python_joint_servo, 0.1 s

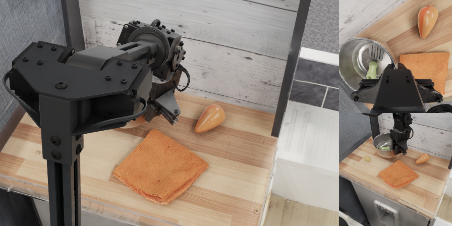R joints 2 15 20 13 49 21, 334 41 62, 10 18 -98, -46 -86 -21, 7. Camera -170 -163 684, 62 21 -76, 32 -95 0
arm.servo_j([0.038, 0.262, 0.354, 0.231, 0.859, 0.373])
arm.gripper.move(0.007)

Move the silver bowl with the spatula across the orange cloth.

arm.servo_j([-0.043, 0.201, 0.469, 0.247, 0.832, 0.302])
arm.gripper.move(0.000)
